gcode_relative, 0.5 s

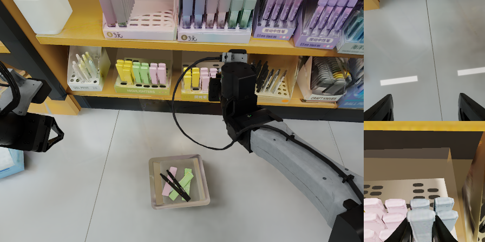R 515 -111 225, 93 4 -36, 5 -100 1, 21. L 274 289 275, 40 -5 -91, -11 -99 1, 59. Camera 74 -18 678, 53 4 -85, 7 -100 0

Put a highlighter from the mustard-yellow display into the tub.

T1 G91 G1 X0.7 Y0.4 Z-0.3 A0.1 B0.0 C0.0 S10.5
T2 G91 G1 X0.0 Y0.0 Z0.0 A0.0 B0.0 C0.0 S60.0
